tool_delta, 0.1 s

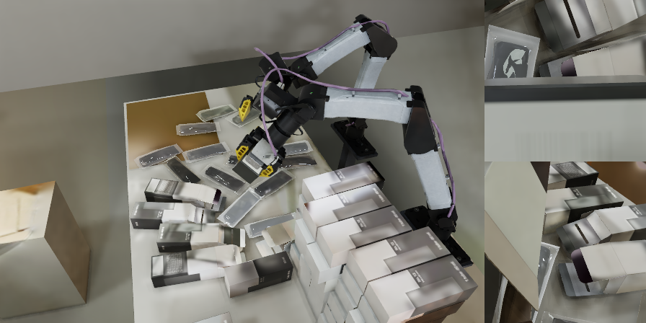R 49 649 872, -45 33 -83, -89 -20 41, 94. L 24 660 706, -59 80 -12, -78 -52 36, 63. Camera 859, 0 68 74, 100 0 0

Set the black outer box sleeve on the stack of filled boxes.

R502508505498498501501 L500500500500500500498
